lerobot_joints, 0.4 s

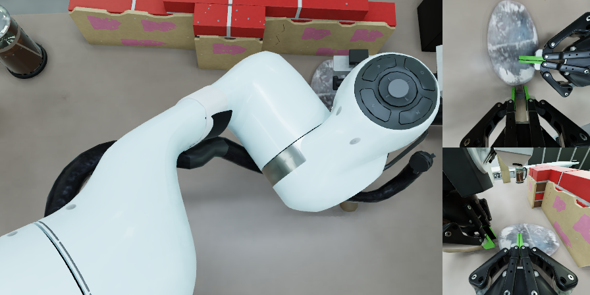R joints 7 17 -12 -132 85 109 -142, 536 -236 38, 18 91 -37, 98 -20 -1, 0. L joints -42 38 -15 -84 12 135 -53, 462 -214 36, 12 -19 -97, -9 -98 18, 22. Camera 300 5 650, 27 0 -96, -5 -100 -1
{"right_j1.pos": 6.9, "right_j2.pos": 16.7, "right_j3.pos": -12.3, "right_j4.pos": -131.7, "right_j5.pos": 85.1, "right_j6.pos": 109.0, "right_j7.pos": -142.3, "right_grip.pos": 0, "left_j1.pos": -41.6, "left_j2.pos": 38.4, "left_j3.pos": -15.3, "left_j4.pos": -84.0, "left_j5.pos": 12.1, "left_j6.pos": 135.2, "left_j7.pos": -52.6, "left_grip.pos": 25}

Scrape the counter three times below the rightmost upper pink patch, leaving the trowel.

{"right_j1.pos": 6.9, "right_j2.pos": 17.9, "right_j3.pos": -12.3, "right_j4.pos": -130.7, "right_j5.pos": 84.4, "right_j6.pos": 109.1, "right_j7.pos": -141.9, "right_grip.pos": 0, "left_j1.pos": -41.2, "left_j2.pos": 39.9, "left_j3.pos": -15.4, "left_j4.pos": -81.6, "left_j5.pos": 11.7, "left_j6.pos": 134.4, "left_j7.pos": -51.3, "left_grip.pos": 0}
